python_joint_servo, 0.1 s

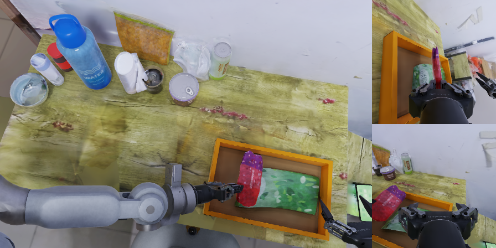R joints -120 73 71 135 20 -31 -37, 305 -334 197, 80 23 -56, 28 -96 1, 102. L joints 35 -38 57 -119 -111 -5 -13, 297 -96 118, 33 -82 -47, -15 -53 83, 14. Camera 202 64 936, 29 4 -96, 18 -98 1
right.servo_j([-2.101, 1.272, 1.231, 2.362, 0.348, -0.544, -0.651])
right.gripper.move(0.102)
left.servo_j([0.611, -0.655, 1.002, -2.084, -1.930, -0.084, -0.219])
left.gripper.move(0.014)

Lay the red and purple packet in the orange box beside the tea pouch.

left.servo_j([0.636, -0.700, 1.027, -1.978, -1.896, -0.082, -0.163])
left.gripper.move(0.000)
